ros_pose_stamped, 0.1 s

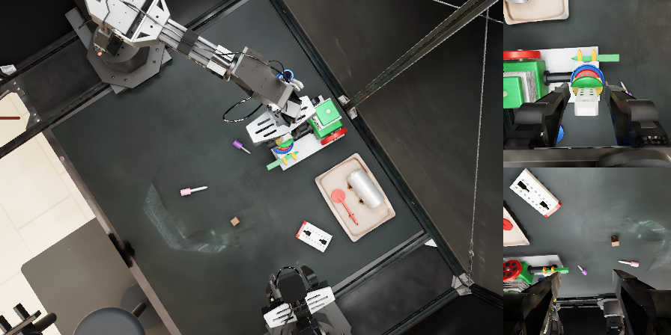R 43 -246 195, 11 56 -82, -99 17 -2, 58. L 210 9 172, -2 -24 -97, -99 11 -1, 40. Camera 92 -31 1059, 2 3 -100, 84 -55 0
right_pose: {position: {x: 0.0432, y: -0.2459, z: 0.1953}, orientation: {x: -0.618, y: 0.727, z: 0.188, w: 0.233}}
right_gripper: {position: 0.0577}
left_pose: {position: {x: 0.2103, y: 0.0086, z: 0.1723}, orientation: {x: 0.663, y: -0.739, z: 0.086, w: 0.088}}
left_gripper: {position: 0.0398}

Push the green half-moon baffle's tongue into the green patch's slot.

right_pose: {position: {x: 0.0434, y: -0.2458, z: 0.1956}, orientation: {x: -0.618, y: 0.727, z: 0.187, w: 0.233}}
right_gripper: {position: 0.0573}
left_pose: {position: {x: 0.2119, y: 0.0122, z: 0.1712}, orientation: {x: 0.665, y: -0.738, z: 0.081, w: 0.085}}
left_gripper: {position: 0.0000}
